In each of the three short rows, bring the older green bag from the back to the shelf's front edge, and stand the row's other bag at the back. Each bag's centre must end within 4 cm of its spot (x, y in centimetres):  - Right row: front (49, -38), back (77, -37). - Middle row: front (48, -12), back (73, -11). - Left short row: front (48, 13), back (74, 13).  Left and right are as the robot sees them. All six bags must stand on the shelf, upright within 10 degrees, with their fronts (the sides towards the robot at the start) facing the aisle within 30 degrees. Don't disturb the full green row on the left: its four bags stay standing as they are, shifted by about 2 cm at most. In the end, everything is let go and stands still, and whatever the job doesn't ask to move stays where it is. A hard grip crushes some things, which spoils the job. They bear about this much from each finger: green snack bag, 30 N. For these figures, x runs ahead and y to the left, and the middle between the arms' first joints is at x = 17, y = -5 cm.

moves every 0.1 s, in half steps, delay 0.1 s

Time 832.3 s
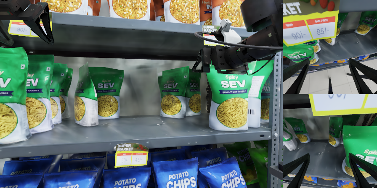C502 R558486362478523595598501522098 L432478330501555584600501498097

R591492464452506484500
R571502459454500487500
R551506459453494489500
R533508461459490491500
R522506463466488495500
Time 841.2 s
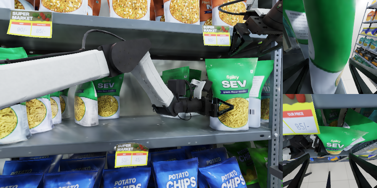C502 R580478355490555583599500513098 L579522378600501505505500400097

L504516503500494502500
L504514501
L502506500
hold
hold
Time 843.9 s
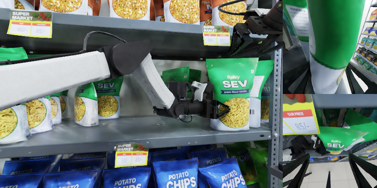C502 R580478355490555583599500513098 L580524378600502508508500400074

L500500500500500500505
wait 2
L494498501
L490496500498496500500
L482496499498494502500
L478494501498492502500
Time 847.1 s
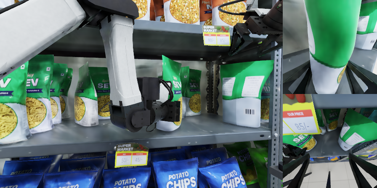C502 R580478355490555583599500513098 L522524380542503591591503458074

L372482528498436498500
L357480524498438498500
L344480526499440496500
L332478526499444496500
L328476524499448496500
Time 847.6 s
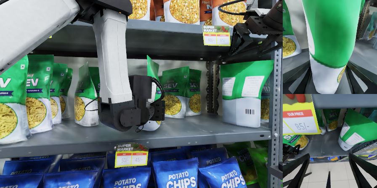C502 R580478355490555583599500513098 L502524382515506599599504485074

L333474516499454496500
L342474512501460494500
L363478507501466494500
L380482505503470492500
L406484503503476492500
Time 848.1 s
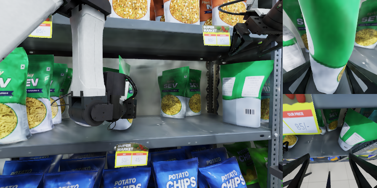C502 R580478355490555583599500513098 L477524383496509600600505503073

L425486502505482493500
L451484504505486493500
L467484507505490495500
L479484507503492494500
L481484507503492494500
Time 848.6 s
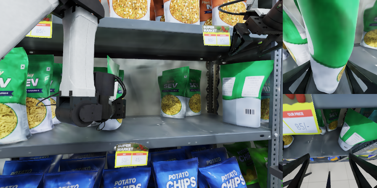C502 R580478355490555583599500513098 L468524382490509599599505510073

L481484507503492494500
L481484507503492494500
L483484507503494494500
L487486506505494495500
L493488503505496495500
L500488502505498497500
L500488502
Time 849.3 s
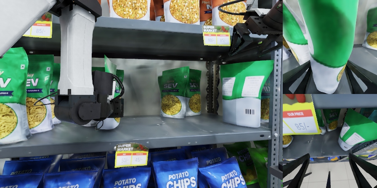C502 R580478355490555583599500513098 L466524383487509599599504512073

L500488502
L500488502
L502490502
L502490502
L504490503
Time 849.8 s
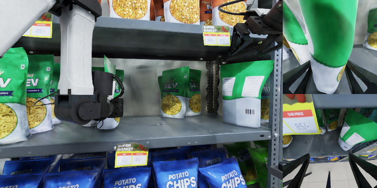C502 R580478355490555583599500513098 L465523383487509599599503513073

L504490503
L504490503
L504490503
R508510503500506500495 L504492503504502499525
R513520506502512500495 L504492503504502499525
R526538512504524501490 L506488485500502498514
R536546516508534499490 L509492467496502501500
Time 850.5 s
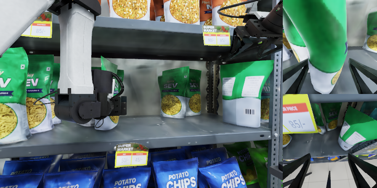C502 R581482356493556582600500509090 L465520383486506599599501514097

R547552522514544500490 L511488443489502502500
R556554527516552499490 L512498425481504503500
R566552531521558497490 L505508416475504506500
R568548531523560497490 L497518415470504509500
R572544532527562496490 L487528415466504513500
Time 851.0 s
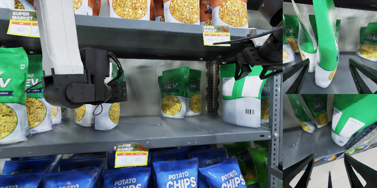C502 R589500359515555582599498484071 L466506371487502599599494513097

R572542532529562494490 L482532418463506516500
R570540533529560494490 L478538424461506518500
R569538535527558494490 L477546430460508520500
R563528534527552494490 L474556433456508523500
R556518533530546492490 L471562437454510525500
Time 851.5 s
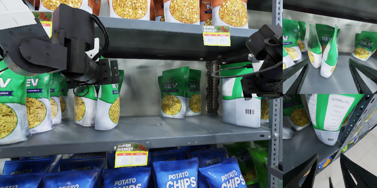C502 R599515364540550577590495456054 L462495359489505599599489511097

R550506532532540493490 L471562439453510527500
R546500530530534492490 L471564441451512527500
R540490529529528494490 L473564443451514529500
R535486524527524494490 L474552445451516527500
R529480519525518496490 L472536447452518523500
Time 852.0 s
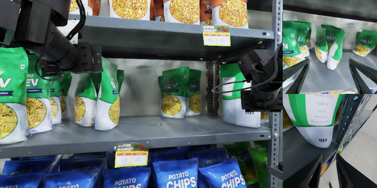C502 R606524369556543571580494440033 L453489347491514599599492510097

R524484514521516497490 L464528446450518521500
R517484507515512496490 L456526443444520520500
R512488500511510498490 L457526441440522519500
R511490496507508497490 L462530443438524519500
R509496493502508498492 L474538447436528518500
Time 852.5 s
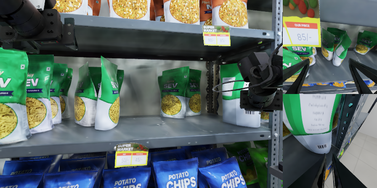C502 R608522372559537572578498437014 L439476338490524597599493512097

R509498493500506498493 L487544453437530514500
R509500491500506498495 L498540459442532509500
R507500493500506498495 L513544470447534504500
R505500495 L520548477449534500500
R505500497 L527548482456534497500
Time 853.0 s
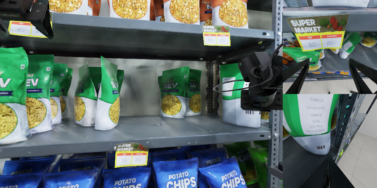C502 R608522371561536571576498435000 L429472332488539591599502513097

L529542484462532494500
L532540489471528493500
L533540493475524492500
L533540495477522492500
L529538496479518493500
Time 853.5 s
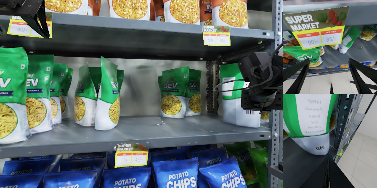C502 R609522371562536570575498434000 L429473330493547588600504505097

L525536498479516493500
L523534497479514493500
L521530497483512493500
L515520496489508494500
L509510495494504497500
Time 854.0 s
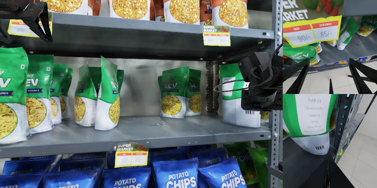C502 R609522371562536570575498434000 L432477330499554584600502500097

L504504499
hold
hold
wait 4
R503504505
R507508509
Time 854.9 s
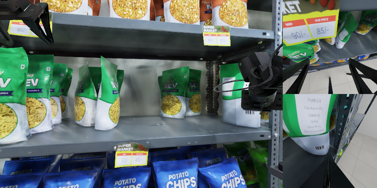C502 R609522371562536570575498434000 L432478330501556583600501498097

R510510514
R509508520502498500500
R509504522
R508500526506496499500
R508496528509496497500
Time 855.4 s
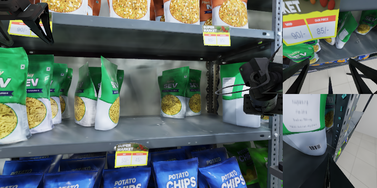C502 R612526371564538566573497431000 L432478330501556583600501498097

R506494529509496497500
R506492529509494497500
R507488532509494497500
R507488532509494497500
R507490533509492495500
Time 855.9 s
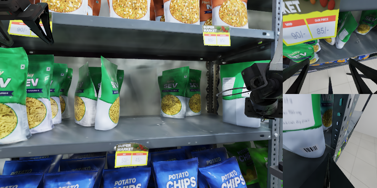C502 R615529372566537566571497430000 L432478330501556583600501498097

R507488535509492495500
R506486537509492495500
R504482539511492496500
R504482541511492496500
R500486540511492496500
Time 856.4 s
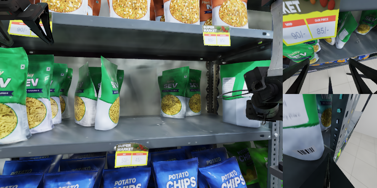C502 R618532374566536565571497430000 L432478330501556583600501498097

R495486542511494496500
R485486546511492494500
R476484549511488494500
R469482554511486494500
R467478556509484493500
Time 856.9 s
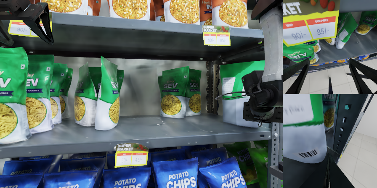C502 R616533379565534568573498432000 L432478330501555583600501498097

R464478559509482493500
R462480561509482493500
R458482564509480493500
R455480566509478493500
R455478566509478493500
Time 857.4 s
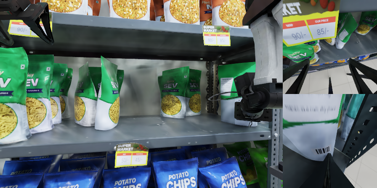C502 R611533386560531574578498438000 L432478330501555583600501498097

R453480566509476495500
R451482565509476495500
R450484563509476497500
R457484552507480497500
R460484548507480497500
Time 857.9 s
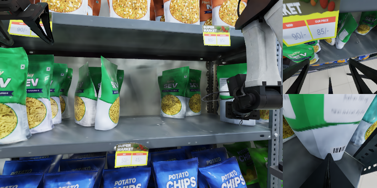C502 R606532393554529579583498444000 L432478330501555583600501498097

R463484545505482497500
R461486544505480497500
R463486541504482499500
R466492537502484498500
R466492537502484498500
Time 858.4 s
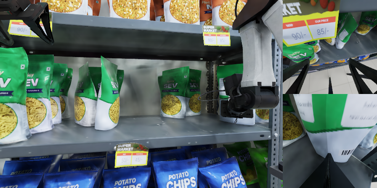C502 R602531397550527582586499449000 L432478330501555583600501498097

R466494535503484496500
R468496535501484496500
R471496530501486496500
R474494526502488498500
R476494523500490498500
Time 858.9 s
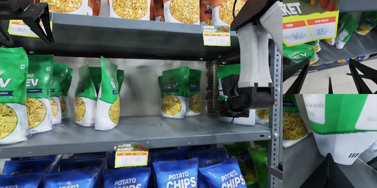C502 R600531400547526584588499452000 L432478330501555583600501498097

R478496521500490498500
R478496521500490498500
R481496519500490498500
R483498516500492498500
R489502508498494498500
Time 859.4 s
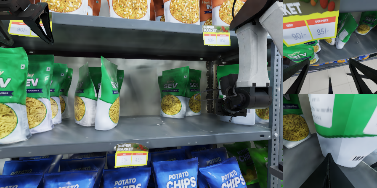C502 R598530402544525586589499454000 L432478330501555583600501498097

R493504503
hold
hold
hold
R499494484502504500500
